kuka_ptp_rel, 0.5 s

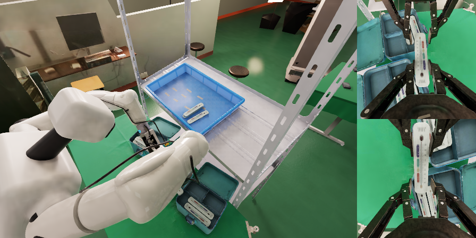R joints 160 -60 -150 67 -31 -70 9, 398 -244 200, 0 17 -99, 100 -2 0, 44. L joints -114 78 70 -71 78 69 -52, 399 -174 203, -2 -71 -71, -100 3 0, 30. Camera 178 -517 1047, 44 54 -72, 77 -64 0

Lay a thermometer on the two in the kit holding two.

R: PTP_REL {A1 -0.13, A2 0.43, A3 0.15, A4 0.10, A5 -0.10, A6 0.21, A7 -0.55}
R: GRIP(20.2)
L: GRIP(18.8)
